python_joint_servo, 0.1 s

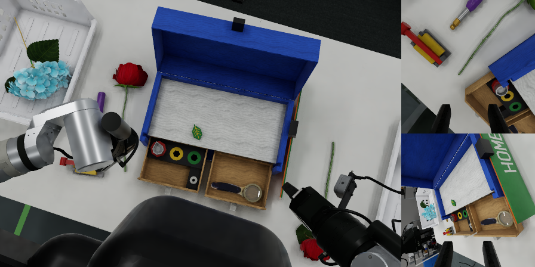R joints 5 -15 -19 -126 -66 80 -69, 261 -190 215, 43 63 -65, -24 -61 -75, 37. L joints -25 53 -31 -127 43 94 -22, 235 224 166, 2 2 -100, 84 -54 1, 46. Camera 168 -9 1071, 19 6 -98, 30 -95 0
right.servo_j([0.087, -0.265, -0.323, -2.204, -1.154, 1.397, -1.212])
right.gripper.move(0.037)
left.servo_j([-0.445, 0.925, -0.535, -2.212, 0.753, 1.648, -0.389])
left.gripper.move(0.046)

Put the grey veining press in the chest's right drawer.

right.gripper.move(0.038)
left.servo_j([-0.290, 0.805, -0.448, -2.117, 0.594, 1.598, -0.555])
